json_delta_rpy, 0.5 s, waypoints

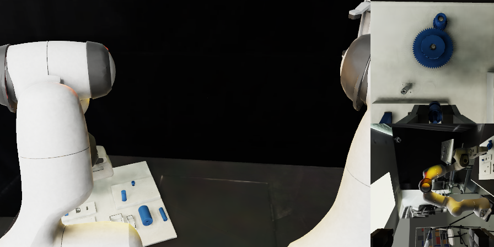R 401 -310 615, -40 91 -10, 4 -10 -99, 78. L 467 393 67, 2 -1 -100, 38 -93 2, 12. Camera -387 31 880, 84 3 -54, 4 -100 0

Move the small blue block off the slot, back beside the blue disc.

{"right": {"position": {"x": 0.1, "y": 0.0, "z": 0.1}}, "left": {"position": {"x": 5.8, "y": 6.0, "z": -35.2}, "rotation": {"roll": 0.7, "pitch": 0.7, "yaw": -0.3}, "grip": 0.04}}
